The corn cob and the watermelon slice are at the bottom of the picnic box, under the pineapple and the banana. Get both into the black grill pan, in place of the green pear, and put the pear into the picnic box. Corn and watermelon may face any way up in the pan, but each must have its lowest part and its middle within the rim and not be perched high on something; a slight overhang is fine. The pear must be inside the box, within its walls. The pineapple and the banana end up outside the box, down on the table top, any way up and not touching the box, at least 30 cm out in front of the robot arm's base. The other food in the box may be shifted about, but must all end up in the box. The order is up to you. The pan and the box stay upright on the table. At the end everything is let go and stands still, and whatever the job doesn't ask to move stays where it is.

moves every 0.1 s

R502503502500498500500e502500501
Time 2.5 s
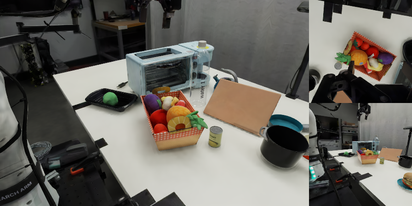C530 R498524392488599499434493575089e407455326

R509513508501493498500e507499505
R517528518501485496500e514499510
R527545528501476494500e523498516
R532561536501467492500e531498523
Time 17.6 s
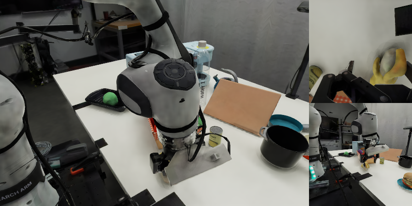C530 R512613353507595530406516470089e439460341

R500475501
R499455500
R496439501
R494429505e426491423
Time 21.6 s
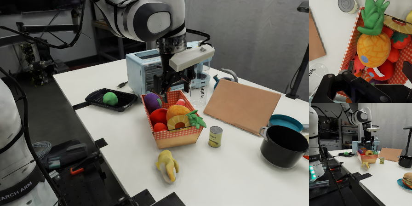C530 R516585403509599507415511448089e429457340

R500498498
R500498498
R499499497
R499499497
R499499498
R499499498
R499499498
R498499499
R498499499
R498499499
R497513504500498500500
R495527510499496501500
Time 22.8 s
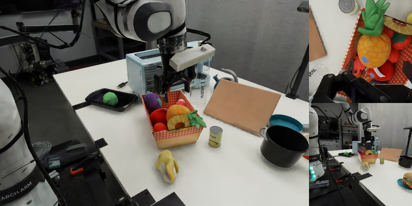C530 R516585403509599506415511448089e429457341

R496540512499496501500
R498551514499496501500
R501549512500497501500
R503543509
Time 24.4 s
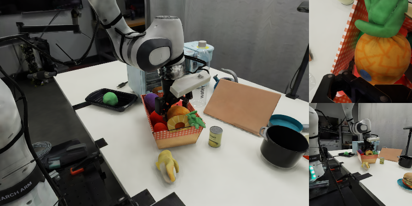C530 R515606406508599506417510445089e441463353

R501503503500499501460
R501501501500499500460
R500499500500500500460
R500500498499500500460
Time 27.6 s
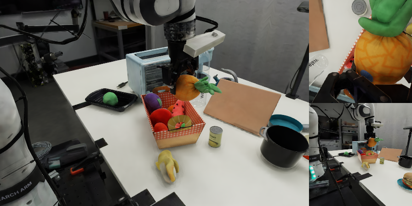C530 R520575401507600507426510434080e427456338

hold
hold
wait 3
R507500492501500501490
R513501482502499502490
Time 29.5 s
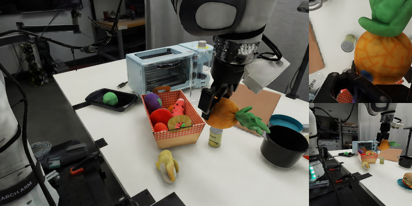C530 R538578368491597520425507434080e439459338

R524530484502499505490
R519536490501499504490
R515540496500499503490
R513546500
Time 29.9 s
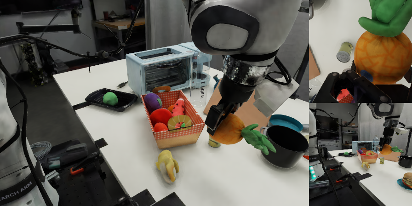C530 R540588363487597521426505433080e446462341

R514550502
R513547503
R512544503
R512539503
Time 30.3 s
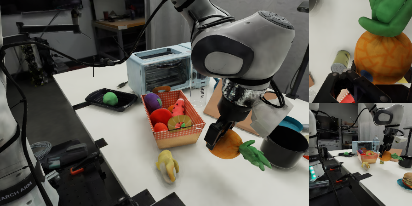C530 R540600363486597521426504433080e453466345

R512533503
R512528503
R512521504
R512518504
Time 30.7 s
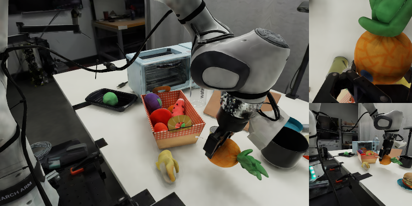C530 R540607363486597521426503433080e457469348

R512516504
R512516503
R511516503
R511516503e515511501
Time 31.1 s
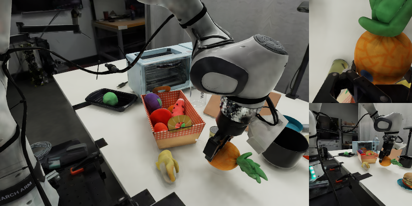C530 R541610363486597521426504433080e459470348

R511516503e515511501
R511514503
R511511502500500499514
R511508502500500499509
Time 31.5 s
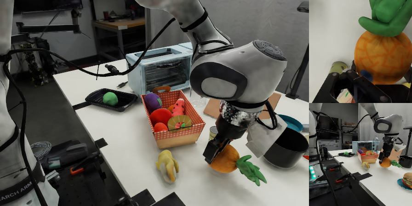C530 R541613363486597521426504433083e460471348

R510507503500500499509
R510506503
R510507503
R508506502
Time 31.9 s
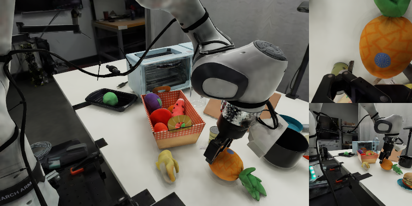C530 R542613364487597521426504433089e461472348

R506506502
R504504501
R502501501
hold
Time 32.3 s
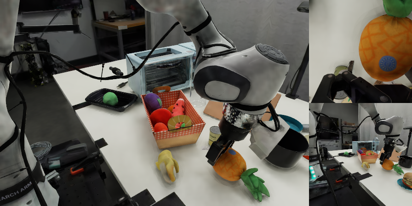C530 R544615364487597521426504433089e463473349

R499498500
R498498500
R498498500
R498498500
R498498500
R498498500
R498498500
R498498500
R498498500
R498498500
R498498500
R498499500
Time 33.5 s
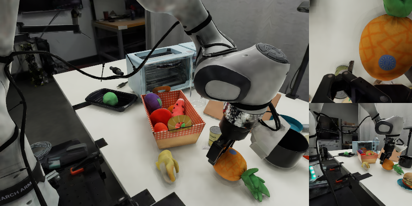C530 R544614364487597521426505433089e463473349

R497499499
R497500499
R497500499
R498488499
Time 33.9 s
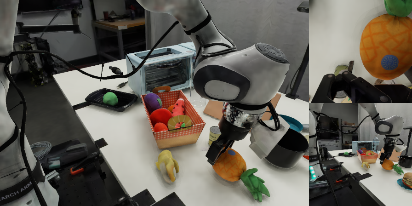C530 R544614364487597521426505433089e462472348

R499475500
R499455500
R498438498
R495431499
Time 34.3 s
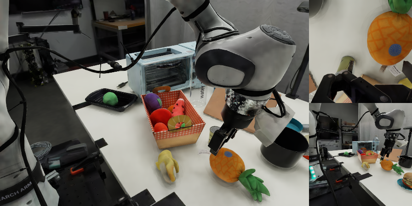C530 R545603365488597523427507432089e457468346

R493430501498501502500
R488441508497503502467
R485452514497504502467
R483468519496512501470
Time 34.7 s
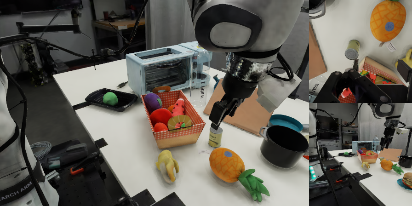C530 R543584369489596525425509434069e446462341

R481478522496518500481
R478488526495523499491
R477493530495526497500
R476498535496526497500
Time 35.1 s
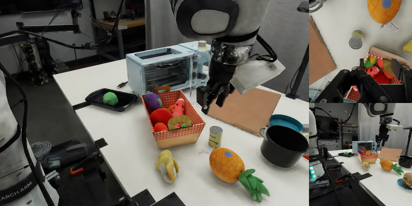C530 R537579378495597525413508451055e438459339

R475501538496526496500
R482502527497520497500
R482502527497520497500
R483502528497522496500
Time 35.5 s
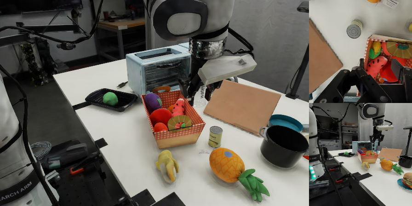C530 R531579389502597524405510470055e433457338

R487502522497518497500
R485503528497519496500
R484504531497521496500
R488504525498518496500
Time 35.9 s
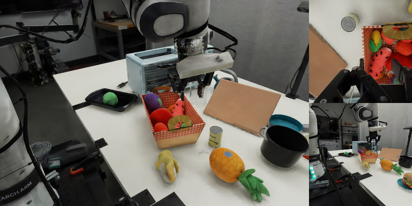C530 R526580398509597521401512488055e430457338

R486507529498519496500
R485509531498521496500
R489508524498517497500
R488511526499517497500
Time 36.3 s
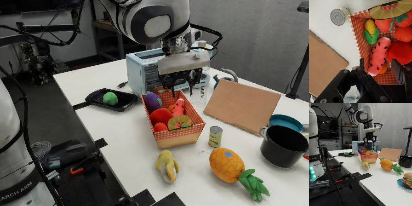C530 R520582406515597518401514505055e428457340

R491512525499518496500
R493514525499518496500
R496513520499513497500
R497514519499511498500
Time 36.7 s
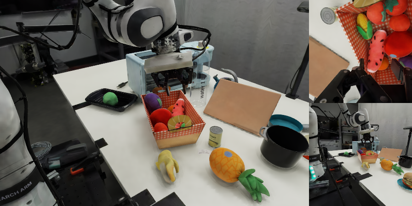C530 R516584412520597515403517519055e428457342

R500514516499510498500
R500513516499510498500
R501513516499509498500
R501512516500508498500
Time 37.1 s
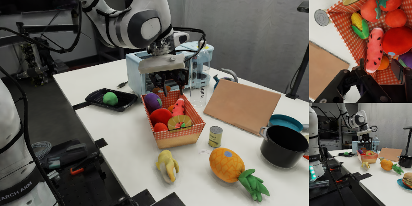C530 R514586415522597513405518527055e429457343

R502511516500507498500
R503510515500506498500
R503510515499506498500
R504509514499505498500
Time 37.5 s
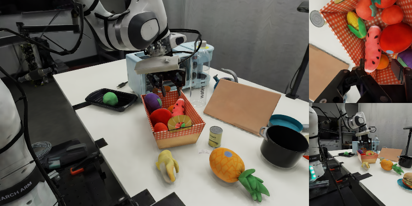C530 R513588417523597511407519531055e430458344

R505508512499504499500
R507507511500503499500
R509506510
R509505510
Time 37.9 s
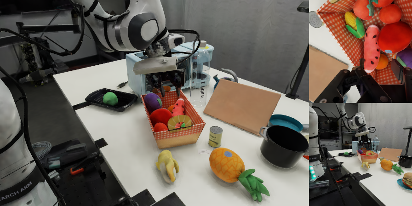C530 R513588417524597511408519533055e431458345

R509505509
R507505508
R505504506
R504503503
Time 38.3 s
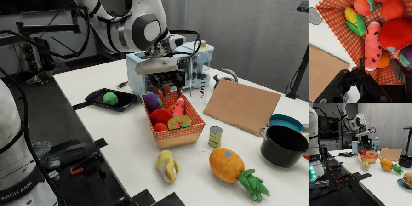C530 R514590420524596511408520534055e433459347

R502500500
R501499498
R500498498
R499498498
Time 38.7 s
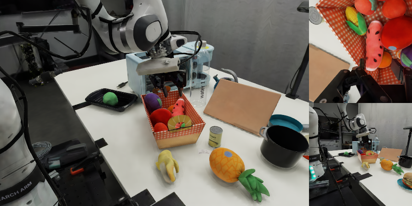C530 R515590420525596510408520534055e433459348

R498498499
R498498499
R498498499
R499498498
R499498498
R499498498
R498499498
R498499498
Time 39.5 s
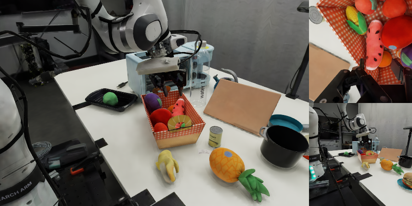C530 R515589420525596511408520534055e433459348

R498500498
R498501498
R498501498
R498501498
hold
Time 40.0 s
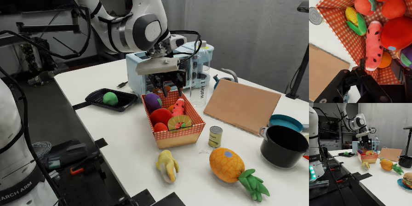C530 R515590420525596510408520534055e433459347

hold
hold
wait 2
R502514504500501498500
R503529508501502495500
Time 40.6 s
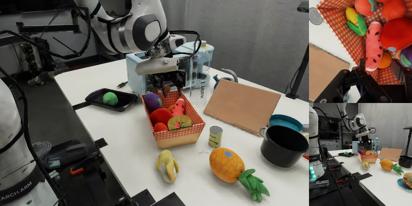C530 R515590419526596510408521534055e433459348

R503530508501503496500
R504541510502503497500
R508546512502503498500
R510538511502503498500
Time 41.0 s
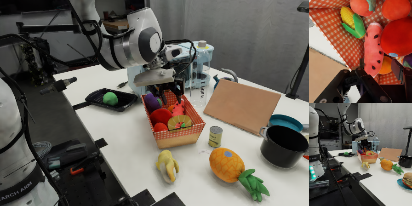C530 R514600420530595511410525536055e438462352

R512534511
R514528512
R515524512
R514524511
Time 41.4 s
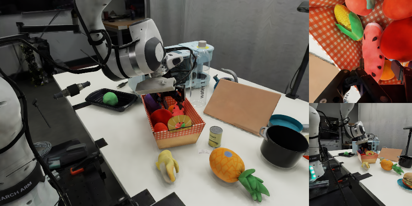C530 R516606422531594512411525537055e442465357

R512523509
R511523506
R509520505
R508516504
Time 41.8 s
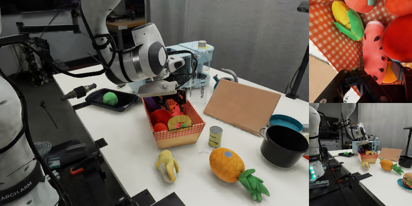C530 R517609422531594512411525537055e445467360

R507513504
R506510505
R506509505500500500460
R506508505500500500460
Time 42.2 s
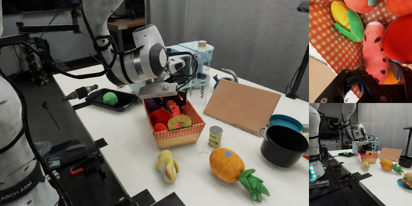C530 R518610422531594511411525537046e445467361

R505508505500500500460
R503507504500500500460
R501508502499501501465
R500508502499501501466
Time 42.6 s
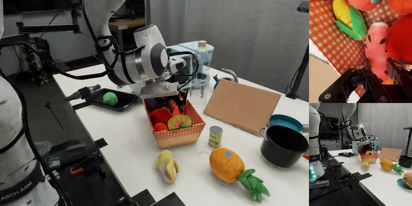C530 R519610423532594511411525537035e446468361

R500508502499501501466
R500508502
R500508502
R500508502
R500508502
R499496502499499501490
R498485502499498501490
R496464502499493501490
R494444501499488501490
R488428498498493501490
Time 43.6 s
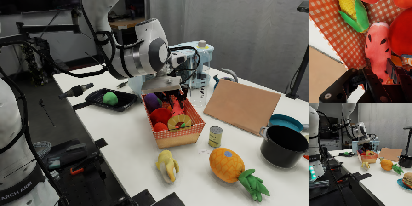C530 R520603426531594514409525532034e443465358

R481420494497500501490
R472420491496505502490
R467422490496507502490
R471445489497505502490
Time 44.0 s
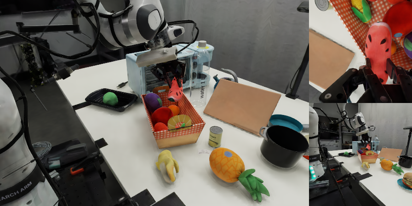C530 R517581427532594510410527535034e432459348

R477468489498503502490
R482488489499502503490
R486499490499502504490
R487500492499501504490
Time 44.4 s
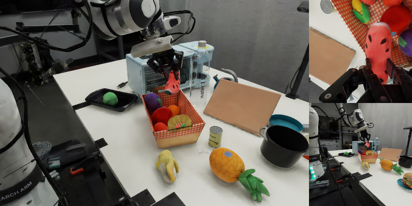C530 R514576426532594508411527537034e427457343

R489499493499501503490
R491497495
R493496496
R496496496
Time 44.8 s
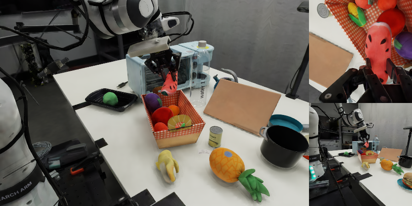C530 R512576425530595508411525538034e426457343

R499497497
R501499498
R502500499
R502501500
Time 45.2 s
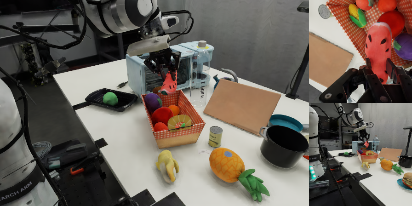C530 R511575424530595508410525537033e425456342

hold
hold
R501501502
R501501502
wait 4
R489501504499501500490
R477500507
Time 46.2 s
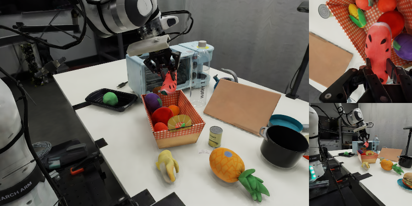C530 R510575424530595507410525536033e425456342

R464499510498502501490
R455498510497504500490
R451495508497504500490
R450494507496504499490
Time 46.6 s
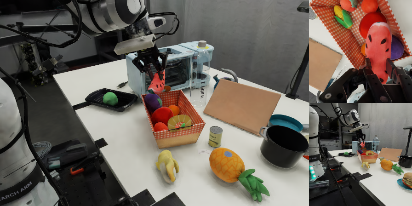C530 R498576429528596504410524536033e422456342

R451493506496504499490
R453493507496505498490
R455494509497505498490
R456496512497505498490
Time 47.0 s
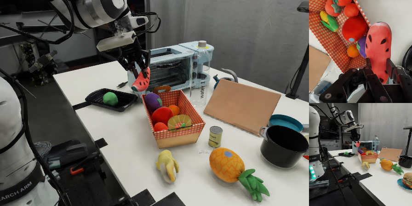C530 R483576433527596500411525537033e418456341

R458496513497505498490
R460497518496505498490
R462497522496505499490
R463498526496505499490
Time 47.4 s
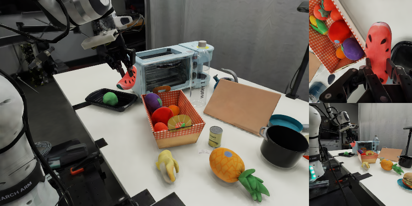C530 R470575438527596496411527538033e416456343

R466501531496505499490
R467504535496505500490
R469505538496505500490
R472507541496505500490
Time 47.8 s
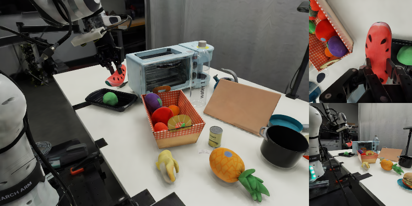C530 R458576447526596492412527539033e418457349

R474508543496505499490
R476508544496505499490
R477509545496505498490
R478509545495505497490
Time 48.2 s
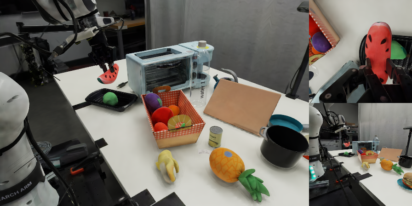C530 R448578458523596488412526540033e423461359

R479509545495505497490
R478512545496505497490
R478515543497504497490
R480516539497504496490
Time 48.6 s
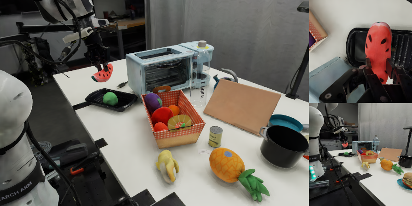C530 R440581468522596484413527541033e426466370

R483518532498504496490
R487517527498503495490
R492515521499503495490
R495512517500502495490
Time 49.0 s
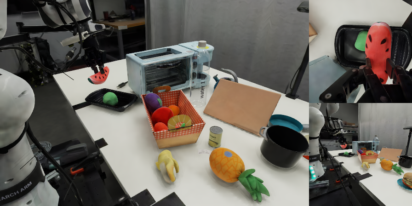C530 R433587475521596482413527542033e427471378

R497509514500502495490
R499506512500502495490
R499505512500502495490
R500505511500502495490
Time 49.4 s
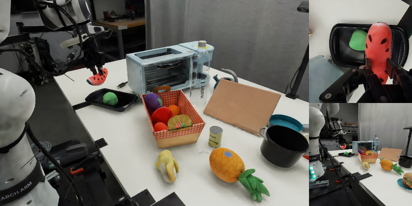C530 R431589477520596482413526542033e427473381

R500505510500502494490
R500505510500502494490
R502504508500502494490
R504502507500502494490
